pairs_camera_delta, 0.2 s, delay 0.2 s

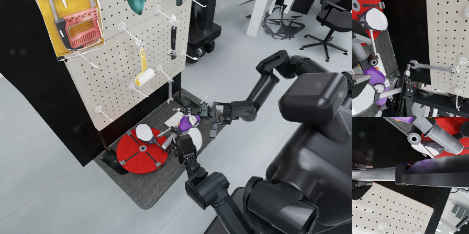R 49 -29 1065, -97 -7 23, -21 -23 -95, 18. L 20 103 960, -24 -51 83, 96 -27 11, 51. Camera 1069, 0 -62 -79

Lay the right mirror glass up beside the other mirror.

R: position x=-59 y=+31 z=-27 rotation rx=+5.7 ry=-12.4 rz=+1.0 grip=-14 | L: position x=+8 y=-15 z=+6 rotation rx=+1.5 ry=+1.9 rz=-3.9 grip=-3
